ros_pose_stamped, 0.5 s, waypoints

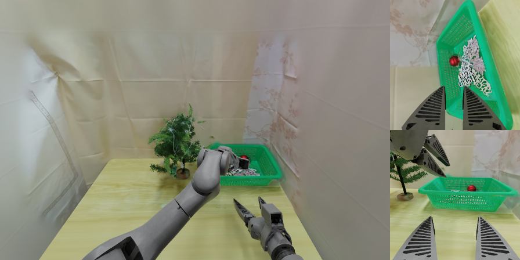R 469 -191 69, 93 8 -35, 9 -100 0, 99. L 639 -135 160, 74 -32 -59, -56 20 -80, 40. Base. Camera 46 27 662, 87 0 -50, 0 -100 -1
right_pose: {position: {x: 0.4694, y: -0.1914, z: 0.0695}, orientation: {x: -0.820, y: -0.037, z: -0.571, w: 0.025}}
right_gripper: {position: 0.0985}
left_pose: {position: {x: 0.6389, y: -0.1355, z: 0.1598}, orientation: {x: -0.505, y: 0.736, z: -0.382, w: 0.240}}
left_gripper: {position: 0.0404}
base: {forward: 0.0000, left: 0.0000, turn_left: 0.000}

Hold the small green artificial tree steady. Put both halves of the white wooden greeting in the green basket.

finished: true
